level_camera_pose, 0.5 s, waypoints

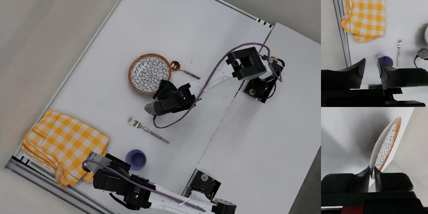R 0 1176 314, -52 70 49, -54 -71 45, 10. L -184 1013 -48, -56 76 32, 50 0 86, 42. Camera 1224, -1 98 17, 100 1 0
R500794328448570549446429545010 L454753238444576532550500586042

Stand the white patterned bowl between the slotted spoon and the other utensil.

R510782317436558551454419535000 L454754238444576532550500586042
